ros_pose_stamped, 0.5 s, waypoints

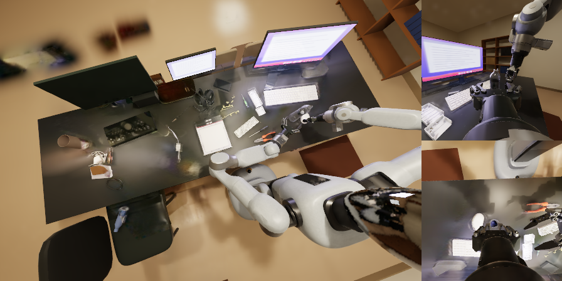R 378 -351 118, 22 2 -98, 6 100 4, 29. L 401 -249 181, 49 -87 -10, -87 -49 2, 88. Camera 251 395 1112, 19 -6 -98, -30 -96 0
right_pose: {position: {x: 0.3779, y: -0.3507, z: 0.1185}, orientation: {x: 0.029, y: 0.994, z: 0.015, w: 0.108}}
right_gripper: {position: 0.0288}
left_pose: {position: {x: 0.4010, y: -0.2487, z: 0.1807}, orientation: {x: 0.645, y: -0.369, z: 0.575, w: 0.343}}
left_gripper: {position: 0.0884}

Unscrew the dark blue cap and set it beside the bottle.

right_pose: {position: {x: 0.3795, y: -0.3494, z: 0.0588}, orientation: {x: 0.025, y: 0.993, z: 0.019, w: 0.110}}
right_gripper: {position: 0.0000}
left_pose: {position: {x: 0.4001, y: -0.2493, z: 0.1825}, orientation: {x: 0.645, y: -0.368, z: 0.575, w: 0.344}}
left_gripper: {position: 0.0896}
